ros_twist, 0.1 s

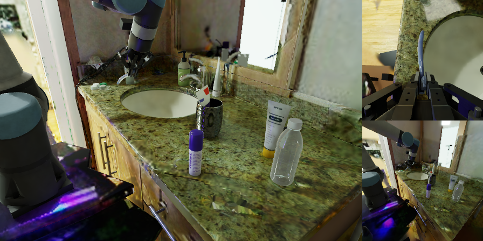R 404 106 159, 2 49 -87, 98 -19 -9, 9. Camera -83 -593 374, 65 61 -44, 69 -73 1

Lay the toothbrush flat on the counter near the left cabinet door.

twist: {linear: {x: -0.079, y: 0.175, z: -0.162}, angular: {x: 0.70, y: -0.31, z: -0.11}}
gripper: {position: 0.000}
